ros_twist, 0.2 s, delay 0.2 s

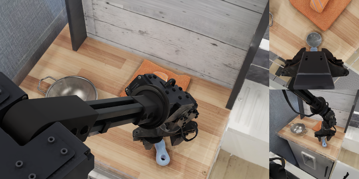R 273 -58 34, 11 11 -99, 58 -82 -3, 39. Camera 12 -134 593, 50 24 -83, 44 -90 0

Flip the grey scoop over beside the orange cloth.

twist: {linear: {x: 0.011, y: -0.091, z: 0.041}, angular: {x: 0.46, y: -0.91, z: 0.01}}
gripper: {position: 0.040}
